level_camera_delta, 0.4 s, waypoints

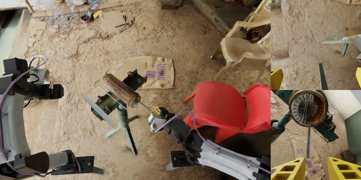R 92 725 311, -57 21 79, 44 -74 51, 28. L -396 591 342, -2 91 42, 100 0 7, 94. Camera 1583, -1 86 52, 100 1 0

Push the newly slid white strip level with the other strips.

R501509493500496497472 L500500500
